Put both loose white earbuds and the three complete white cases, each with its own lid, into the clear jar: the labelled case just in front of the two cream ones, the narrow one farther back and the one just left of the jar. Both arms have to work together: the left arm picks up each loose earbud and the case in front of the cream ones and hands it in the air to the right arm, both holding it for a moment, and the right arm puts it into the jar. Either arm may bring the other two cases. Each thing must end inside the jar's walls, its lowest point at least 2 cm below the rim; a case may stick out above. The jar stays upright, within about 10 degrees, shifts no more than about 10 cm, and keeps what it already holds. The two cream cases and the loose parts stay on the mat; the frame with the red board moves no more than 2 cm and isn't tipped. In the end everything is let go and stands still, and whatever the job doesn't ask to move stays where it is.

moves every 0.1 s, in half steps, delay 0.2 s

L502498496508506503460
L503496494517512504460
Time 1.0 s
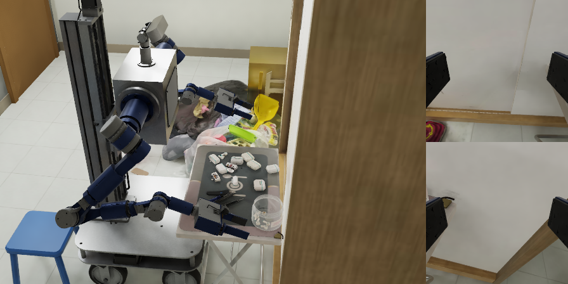C534 R528788539593535491501471404086e385773538 L545791738592538491491500400086e403774754

L507492489525518506469
L507490487529522509484
L507488487531524509500e568498594
L509488487531524507500e575494589
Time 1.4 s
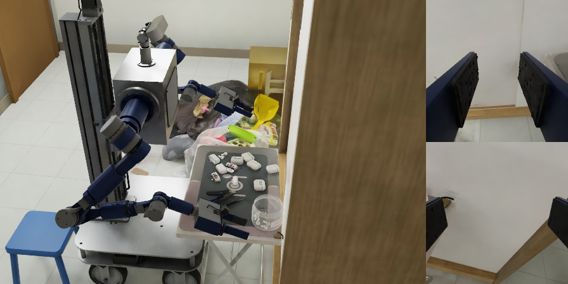C534 R528788539593535490501471404086e385773538 L545791737590543488483509402034e407775761

L509488487531524507500
L509488487531524509500
L509488487531524509500
L509488489535528507500
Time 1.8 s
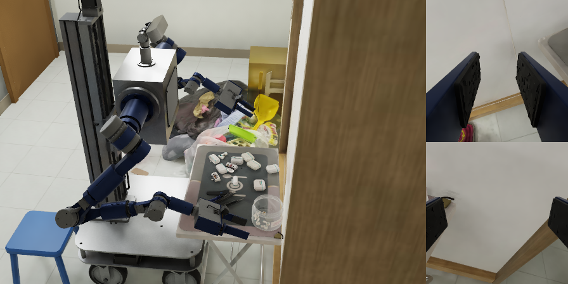C534 R528788539593535491501471404086e385773538 L546789733582554483462529412031e428770783

L509486491537528506500
L511484489533526507500e618412518
L515482490531524505500e563480490
L513484487529522507500
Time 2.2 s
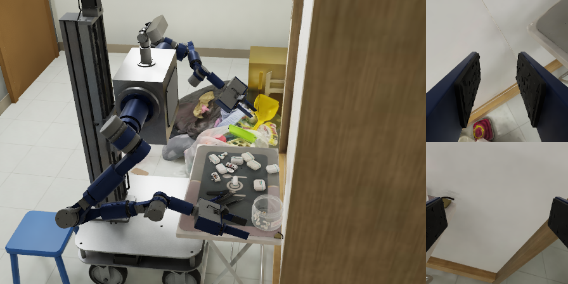C534 R528788539593535491501471404086e385773538 L547787730574564481444544430031e467739812

L511484485529522507500
L513482485527522507500e549528465
L513484485527522507500e548534457
L510486483527522507500
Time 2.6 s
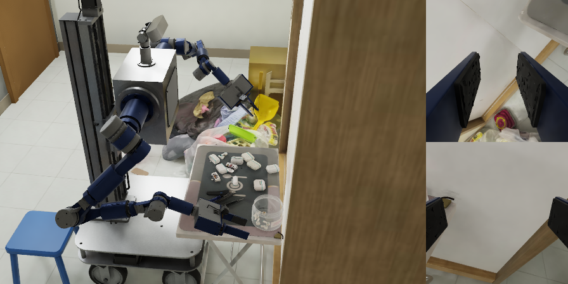C534 R528788539593535491501471404086e385773538 L548785727566573485430553452031e480738808

L510486483527524509500
L513484485527524509500e555518448
L511486489523518506500e541534446
L507490487517514504500
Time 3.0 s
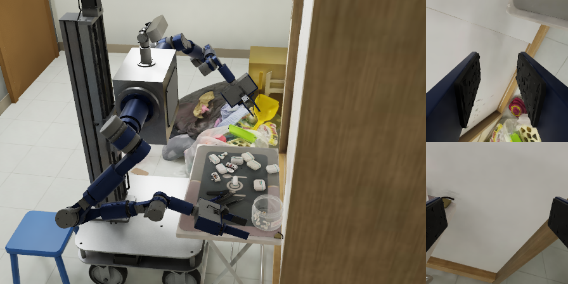C534 R528788539593535491501471404086e385773538 L550783724558581490419555478031e491741799

L505494493510508501500
L506496497e503510490
L504498500e498510496
hold
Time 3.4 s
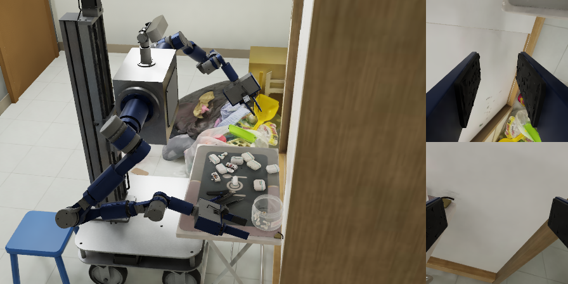C534 R528788539593535491501471404086e385773538 L550781722555583494417554491031e498744792

hold
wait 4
L496508496500504502500e500504498
L484528484507512509500e504514483
L469554467514522519500e514526462
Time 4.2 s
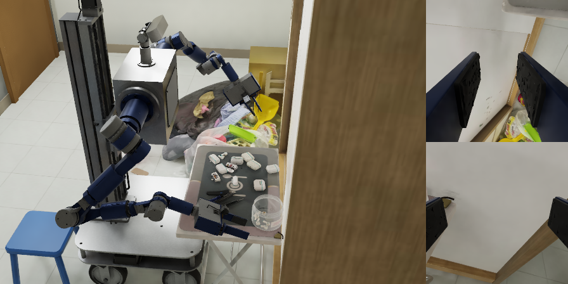C534 R528788539593535491501471404086e385773538 L550781722555583494417554492031e498746790

L451572449519534528500e519536448
L435578438521544532500e519542434
L424574429520552534500e517542426
L416568426518556536500e516540420
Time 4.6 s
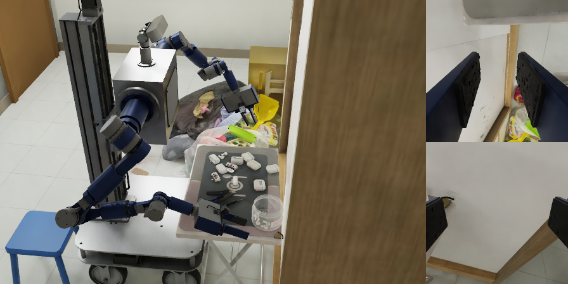C534 R528788539593535491501471404086e385773538 L542794714539592495410540517031e500751782

L412558427516556535500e514534418
L417542432513554531500e512528422
L428528443509548525500e509520431
L443518457506538519500e505514449
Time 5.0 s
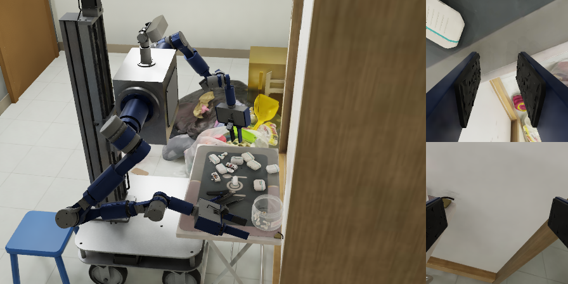C534 R528788539593535491501471404086e385773538 L524808699512599497419512558031e503759766

L467508475503522512500e503508468
L489500489500506504500e501502488
hold
hold
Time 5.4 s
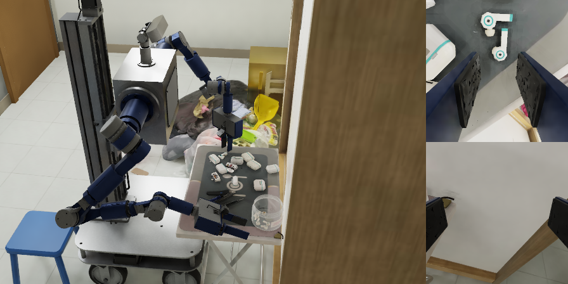C534 R528788539593535491501471404086e385773538 L514811691500600499435500576031e504762756

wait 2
L500518500500502500500e490508503
L502546504500504500500e475522511
L500550504500504500500e473524511
L498526502e486512505
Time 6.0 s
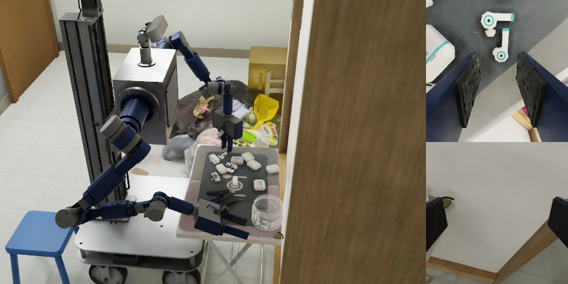C534 R528788539593535491501471404086e385773538 L514814691500600499436500576031e504763756

L498506502
hold
hold
hold
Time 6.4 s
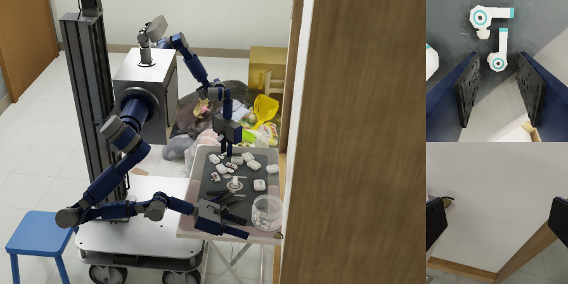C534 R528788539593535491501471404086e385773538 L514819692500600500436500577031e500766757

hold
R500500500500500500460 L500500498500500500469
R500500500500500500460 L500500500500500500469
R500500500500500500482 L500500500500500500488
L500500500500500500488
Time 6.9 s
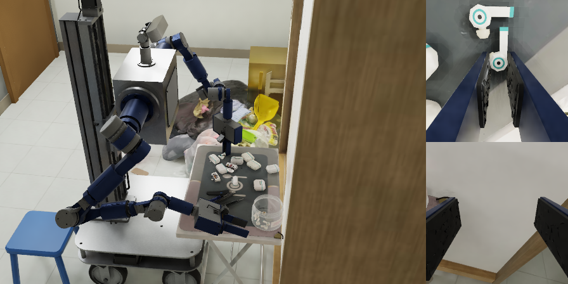C534 R528788539593535491501471404054e385773538 L514819692500600500436500577013e500766757

L502500500500500500488
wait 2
R501498506507498507500 L498496500
R501496510514496515500 L500492500
R503490514518496520500 L500488500e480524480
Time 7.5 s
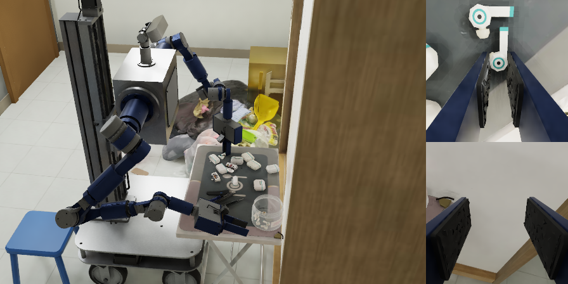C534 R528789539593537491502473404045e386773537 L514819692500600500436500577013e500766757

R502490518523494526500e574522456 L500484498e473530471
R504486520523492526500 L496484496
R504486520523494526500 L500484498
R504486520523494526500 L502484500e481520474
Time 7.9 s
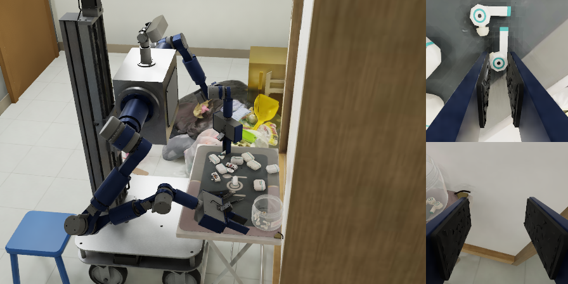C534 R528788542585553501508489401045e398777529 L514817692499600500436499577013e497769753

R504486520523494526500 L502484498e472526467
R505480526523494526500 L500478484494494503490
R507476533523492526500 L510470477492490505490
R512460561521492524500 L520446456487484507490
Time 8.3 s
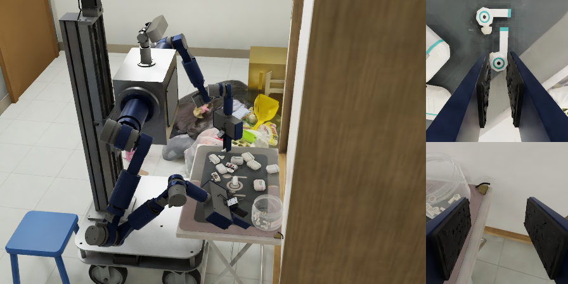C534 R528785547572567515512510401045e420777519 L515813692499600499436500577013e495772748

R515446585520494522500 L526426437479478510490e515490428
R517438591518494520500 L529418433477478510490e518484424
R517438591518494520500 L529418431479478512490
R515438593520494520500 L531416430479478512490
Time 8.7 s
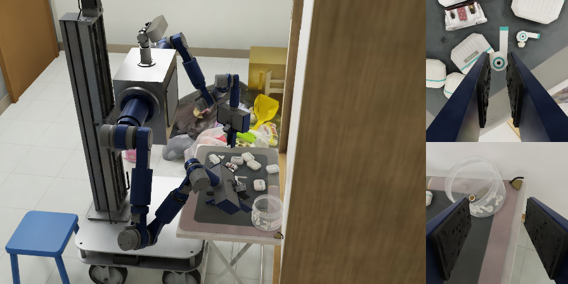C534 R530777562557576531513529405045e447773516 L519800681494599487426505567013e498769738

R516440595520494522500 L531416430477476510490
R516440595520494522500 L529416431477476510490
R514440595520494522500 L529416431477478510490
R516438595520494520500 L531416430479478510490
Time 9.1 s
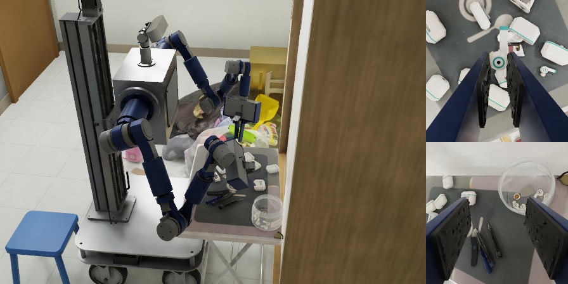C534 R534764582543579545509545411045e473765526 L526782667490595469414507551013e504762724

R513438593520494520500 L531416432479476512490
R514440595520494522500 L531416432477476510490
R514440595520494522500 L529416431477476510490
R513440593520494522500 L529416433479478510490
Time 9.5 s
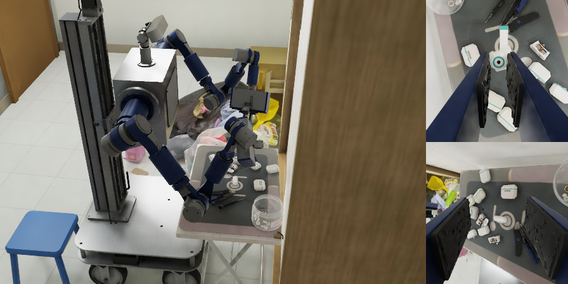C534 R537752602528576558504560420045e489756542 L533764652489587452406506533013e508753713

R512440595520494522500 L531416432479478510490
R510450577518494518500 L524430443483480510490
R508462561514496515500 L520444458487486507490
R503480532507498507500 L510472479492494503490
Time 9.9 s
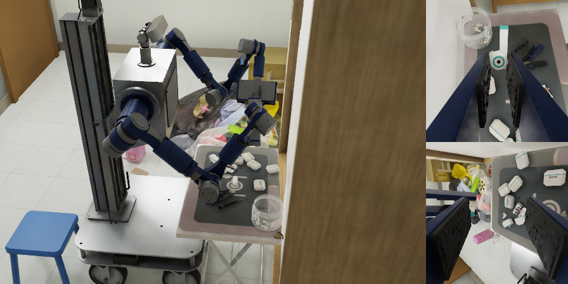C534 R540740622512570570496571430045e497747556 L539746637491577437401502516013e509744705

R501494508 L502494496
hold
hold
hold
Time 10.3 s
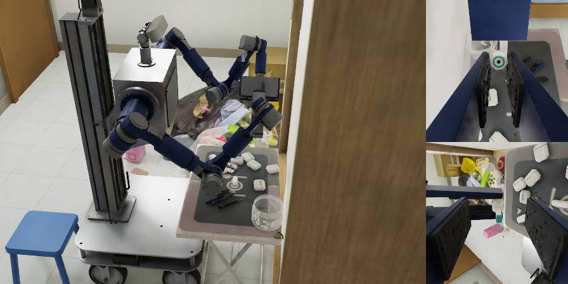C534 R541736628508567574493574434045e499744561 L541741633493574433401500511013e510740703

L501492494
L503482490
L501486494
L502496498
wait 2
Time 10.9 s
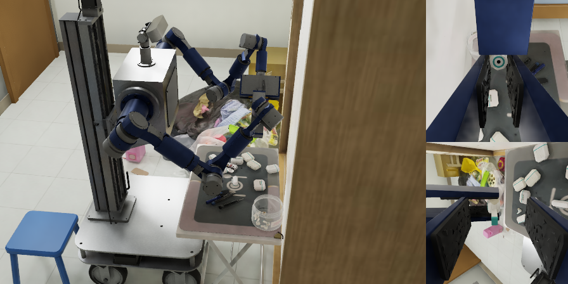C534 R541736628508567574493574434045e499744561 L542739632493574434401500511013e511739702

hold
R500500500500500500460
R500500500500500500460
R500500500500500500481
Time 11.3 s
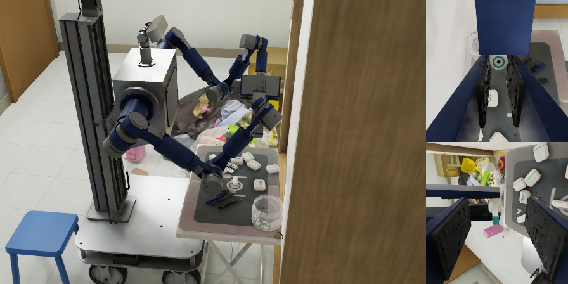C534 R541736628508567574493574434032e499744561 L542739632493574434401500511013e511739702

hold
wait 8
L498500500500500500516
L500500502500500500516
L500500502500500500508
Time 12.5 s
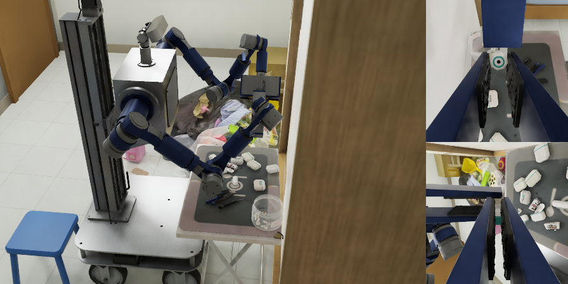C534 R541735629508567574493575434002e499744561 L542739632493574433401500511016e511739702

hold
hold
hold
L500506504502498502500e500502502
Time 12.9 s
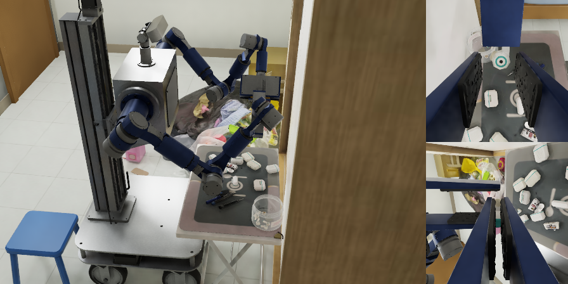C534 R541735628508567574493574434003e499744561 L542739632493574433401500511028e511739702

L503522514508492503500e501512512
L507546527515484505500e502524524
L506568544519478506500e499536534
L501586554525474508500e498546544
L493600565529470507500e495550553
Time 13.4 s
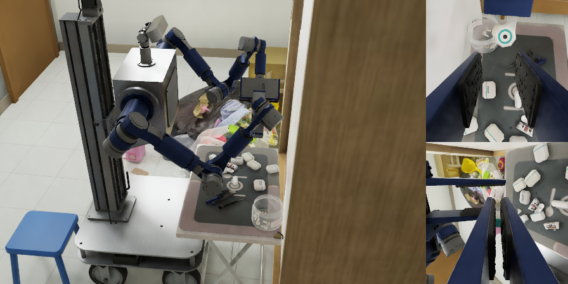C534 R541735628508567574493574434003e499744561 L542746636496579439400496502028e511742706

L483610574531468507500e490556561
L472618579533468509500e487556566
L458620583533468509500e481556568
L444618586531470507500e475554571
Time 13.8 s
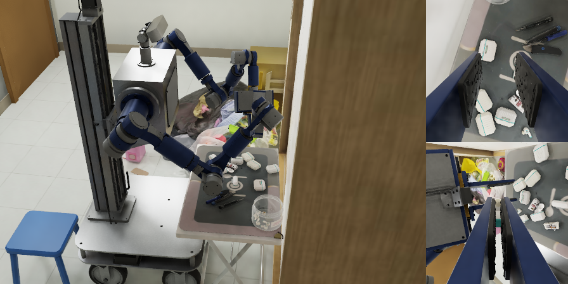C534 R541735628508567574493574434003e499744561 L540768651503591458403493477028e509753717

L432612587529472507500e471552571
L424604584527474509500e469544568
L418592581525478508500e466538564
L417578575521482508500e468532558
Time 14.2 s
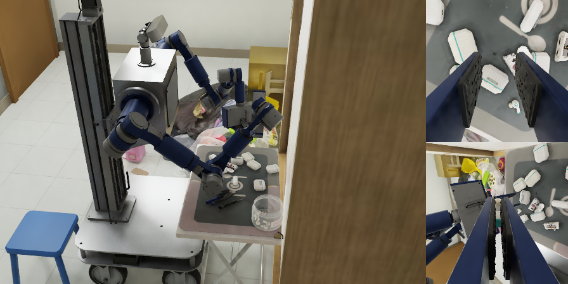C534 R541735628508567574493574434003e499744561 L527792669505598480412495453028e504764732

L424564566519486508500e469526551
L435550555515490505500e474520541
L450534541510492503500e479514532
L470520525506496503500e488508517
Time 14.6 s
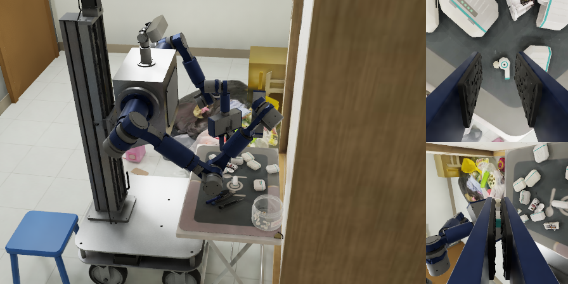C534 R541735628508567574493574434003e499744561 L510808684501600496419499441028e498770743

L491506509e495502507
hold
hold
hold
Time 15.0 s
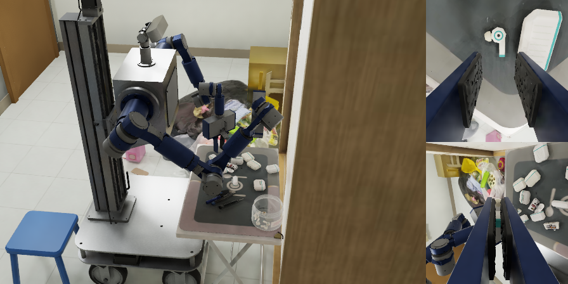C534 R541735628508567574493574434003e499744560 L505811688500600500421500439028e495772747

hold
R509528487490504499498e497504490
R531598451465510495498e492514463
R548670397439512492498e483524431
R549708344421512490498e473528414
R535700313417508490498e469526411
R518654321429504493498e470518423
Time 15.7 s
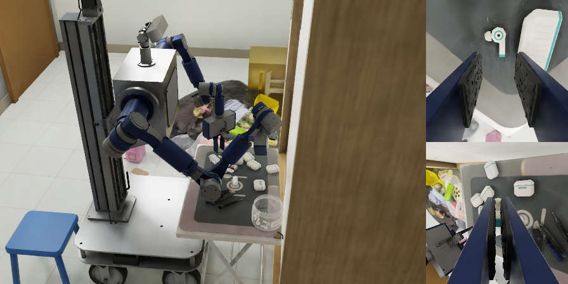C534 R547756617514583554492555417003e497746553 L505811688500600500421500439028e495772747

R506590379453502497498e479510450
R501532452482500500498e492502481
R501506492
hold
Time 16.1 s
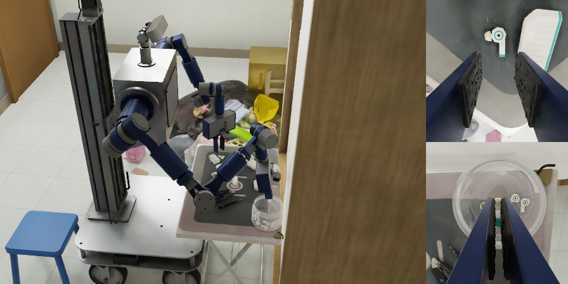C534 R551790581520598505489507401003e491751537 L505811688500600500421500439028e495772747

hold
hold
R506522503e494510503
R517574508e481530508
R519612510e471542511
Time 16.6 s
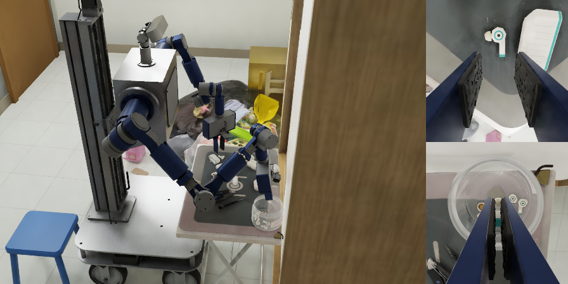C534 R552791581520598504490507401003e491751537 L505811688500600500421500439028e495772747

R511594507e475534509
R502542502e488516503
R500508500
hold
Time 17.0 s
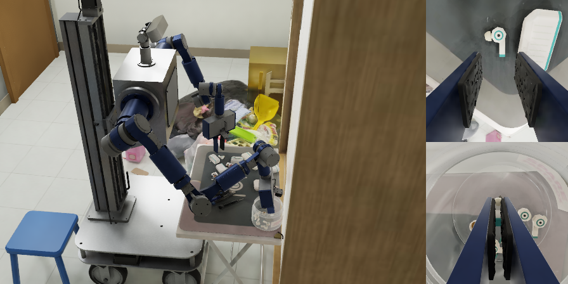C534 R555809582520598504490506401003e487757539 L505811688500600500421500439028e495772747

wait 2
L498502500500500500491
L498506500500500500491
L500510500e468524485
L500510500e460530478
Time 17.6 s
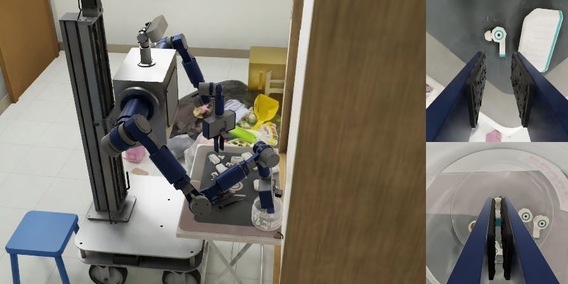C534 R555809583520598504490506401003e486758539 L505812688500600500421500439020e495772747

L496516498500496500500
L498520500
L500516500e467520487
L500512500e460524480
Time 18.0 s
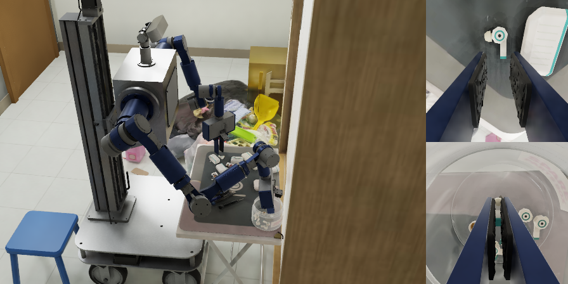C534 R555809583520598504490506401003e486758539 L505814688500600500421500438019e489776745

L498512498498498502500
L500510500
L500510500500498500500e472514485
L500510500e466518477
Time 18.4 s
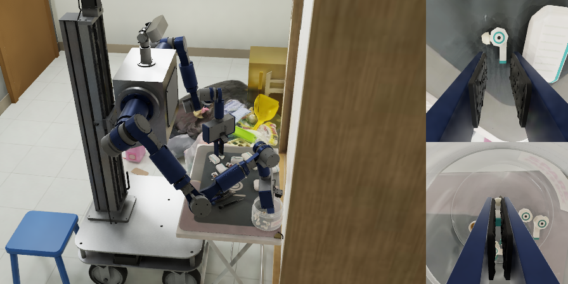C534 R555809583520598504490506401003e486758539 L505817688500600499422499438019e484779743

L496508498
L498504500
hold
hold
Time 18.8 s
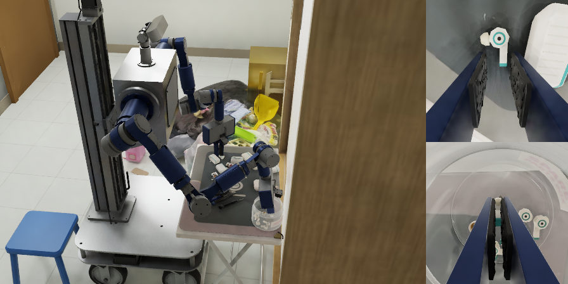C534 R555809583520598504490506401003e486758539 L505819688500600499422499437019e480781741

hold
R500500500500500500540 L500500500500500500480
R500500500500500500540 L500500500500500500480
R500500500500500500523
hold
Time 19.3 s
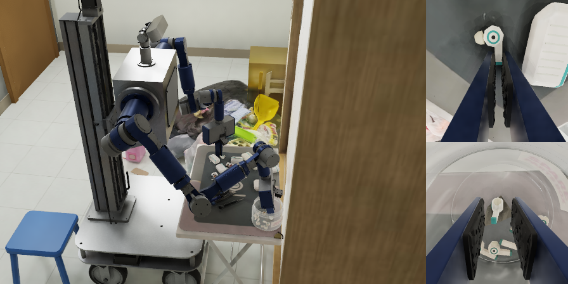C534 R555809583520598504490506401032e486758539 L505819688500600499422499437004e479782741

hold
hold
hold
R496478498 L504476496
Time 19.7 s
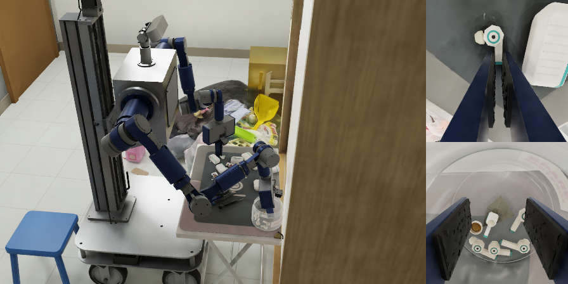C534 R555809583520598504490506401044e486757539 L505819688500600499422499437004e480781740

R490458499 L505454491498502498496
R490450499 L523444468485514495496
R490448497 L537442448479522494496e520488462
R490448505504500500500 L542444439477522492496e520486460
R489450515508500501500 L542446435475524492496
